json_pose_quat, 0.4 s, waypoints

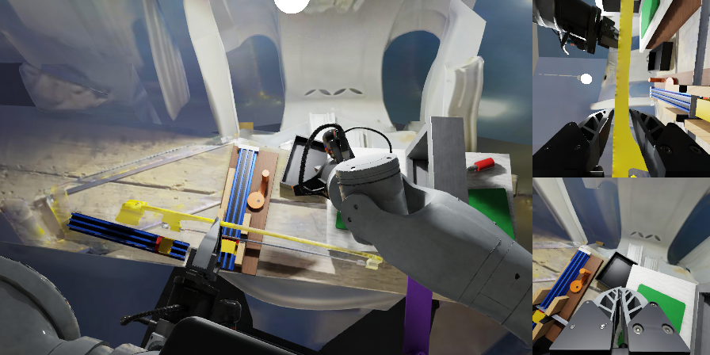R 375 20 132, 36 26 -90, 58 -81 0, 0. L 220 158 146, 100 5 -3, -2 -2 -100, 24. Camera 88 22 992, 27 10 -96, 35 -94 0
{"right": {"position": [0.375, 0.020, 0.132], "rotation": [0.071, -0.927, -0.297, -0.217], "gripper": 0.000}, "left": {"position": [0.220, 0.158, 0.146], "rotation": [0.502, -0.526, 0.486, -0.486], "gripper": 0.024}}

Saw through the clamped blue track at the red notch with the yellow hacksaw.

{"left": {"position": [0.215, 0.176, 0.142], "rotation": [0.501, -0.527, 0.490, -0.481], "gripper": 0.000}}
